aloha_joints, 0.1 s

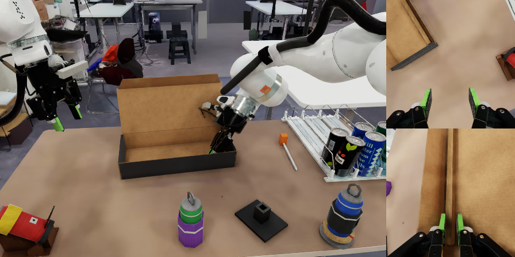R joints 1 39 21 -90 32 109 -81, 553 -61 24, -42 58 -69, 88 7 -48, 21. L joints -32 -4 29 -115 -13 104 116, 506 332 202, -12 -24 -96, -90 43 0, 60. Camera -149 53 564, 85 -7 -52, -8 -100 0
[-0.556, -0.065, 0.508, -1.999, -0.222, 1.812, 2.032, 0.71, 0.020, 0.680, 0.365, -1.568, 0.561, 1.897, -1.420, 0.24]

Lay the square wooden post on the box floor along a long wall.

[-0.556, -0.065, 0.508, -1.999, -0.222, 1.812, 2.032, 0.71, -0.012, 0.663, 0.361, -1.510, 0.543, 1.815, -1.401, 0.25]
